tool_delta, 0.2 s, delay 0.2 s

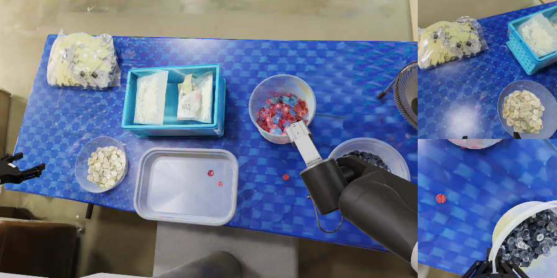R 111 800 80, 16 98 7, 91 -18 36, 3. L -619 693 151, 24 82 52, 90 1 -43, 70. Camera 869, -21 94 25, 98 22 0

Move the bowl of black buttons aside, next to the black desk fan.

R499498516500500500497
